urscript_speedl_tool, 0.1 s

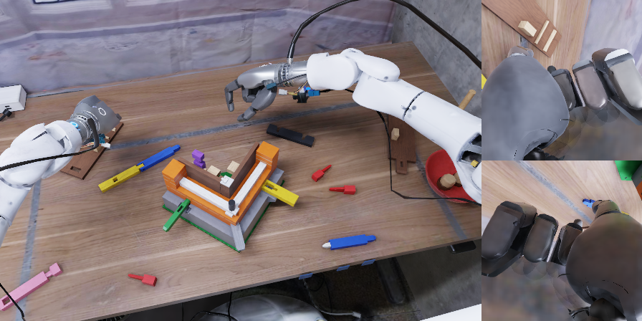R -12 710 624, -41 88 -22, 51 3 -86, 26, tips -31 -140 247, -30 -175 249, -8 -135 151, 11 -139 143, 32 -146 135. L -356 763 602, -42 85 32, 38 -15 91, 34, tips -23 146 241, -21 186 241, 0 141 147, 18 144 139, 35 150 128. Camera 883, 0 83 56, 100 0 0

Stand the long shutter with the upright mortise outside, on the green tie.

speedl(in_tool([0.000, 0.000, 0.000, 0.00, 0.00, 0.00]), a=5) # right
rq_move(179) # right
set_thumb([0.000, 0.000, 0.000]) # right
set_index([0.000, 0.000, 0.000]) # right
set_middle([0.000, 0.000, 0.000]) # right
set_ring([0.000, 0.000, 0.000]) # right
set_little([0.000, 0.000, 0.000]) # right
speedl(in_tool([0.023, 0.012, 0.060, 0.31, 0.27, 0.05]), a=5) # left
rq_move(155) # left
set_thumb([0.000, 0.000, 0.000]) # left
set_index([0.000, 0.000, 0.000]) # left
set_middle([0.000, 0.000, 0.000]) # left
set_ring([0.000, 0.000, 0.000]) # left
set_little([0.000, 0.000, 0.000]) # left
